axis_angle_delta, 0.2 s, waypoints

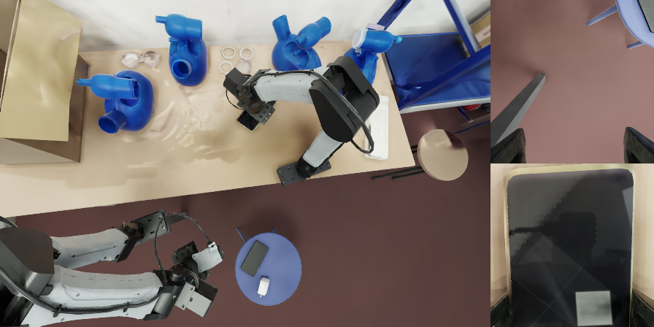R 274 -229 16, 17 -29 -94, -85 -53 1, 78. L -145 146 17, 2 -17 -99, -99 -15 0, 66. Camera -12 -6 728, 14 -15 -98, -35 -93 9

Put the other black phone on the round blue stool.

right position: 0.0 0.0 0.3; gripper: 3.8
left position: 0.0 0.0 0.0; rotation: -0.62 -0.72 0.31 0.1; gripper: 6.6
